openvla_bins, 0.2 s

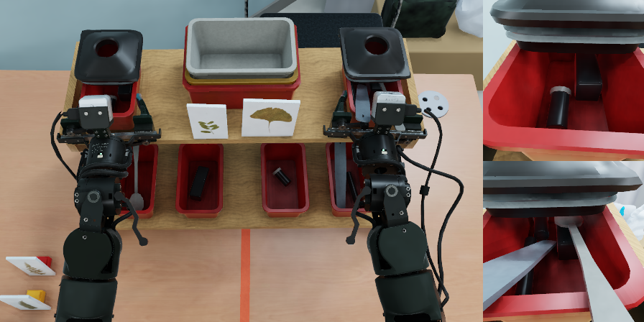R 221 -110 809, 4 -82 57, 100 4 -2, 76. L -220 -104 809, -5 -82 57, 100 -5 2, 75. Camera 1019, 0 -45 -90

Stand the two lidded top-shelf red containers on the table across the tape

128 125 121 128 128 127 137 128 125 121 130 128 128 139
